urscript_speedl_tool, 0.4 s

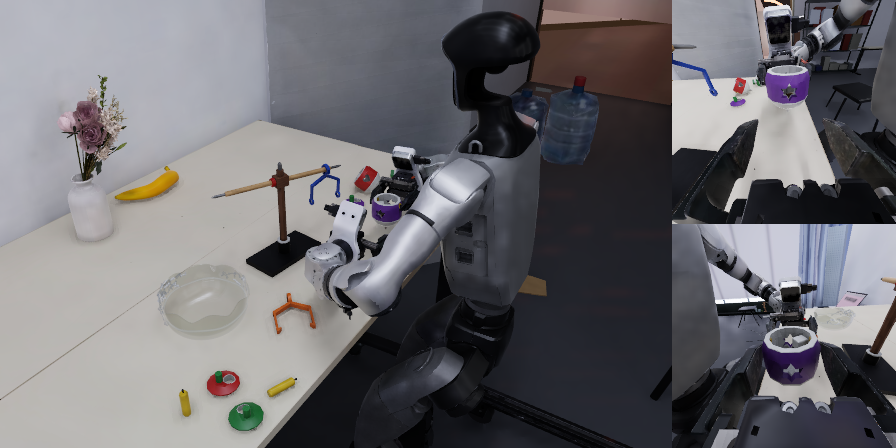R 106 587 1028, -48 0 -88, -88 6 48, 60. L 70 610 967, 53 12 84, 84 3 -54, 72. Camera 718, 0 52 85, 100 0 0

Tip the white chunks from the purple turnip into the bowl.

speedl(in_tool([0.000, 0.000, 0.000, 0.00, 0.00, 0.00]), a=5) # right
rq_move(121) # right
speedl(in_tool([0.007, 0.004, 0.016, 0.08, 0.23, -0.07]), a=5) # left
rq_move(38) # left
